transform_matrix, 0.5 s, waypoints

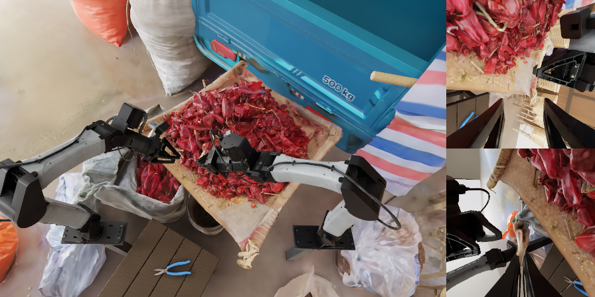R 198 37 652, 25 82 -52, -9 -52 -85, 7. L 205 125 665, -13 -85 -52, -11 -51 86, 44. Camera -193 -25 1428, 50 -1 -87, 2 -100 3
right matrix: 0.965 -0.088 0.249 0.198 -0.258 -0.517 0.817 0.037 0.057 -0.852 -0.521 0.652; gripper: 0.007
left matrix: 0.986 -0.107 -0.129 0.205 -0.166 -0.506 -0.847 0.125 0.025 0.856 -0.516 0.665; gripper: 0.044

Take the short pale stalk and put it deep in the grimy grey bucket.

right matrix: 0.980 -0.092 0.178 0.169 -0.200 -0.461 0.864 0.052 0.003 -0.882 -0.470 0.642; gripper: 0.004
left matrix: 0.987 -0.062 -0.149 0.204 -0.160 -0.491 -0.857 0.115 -0.020 0.869 -0.494 0.669
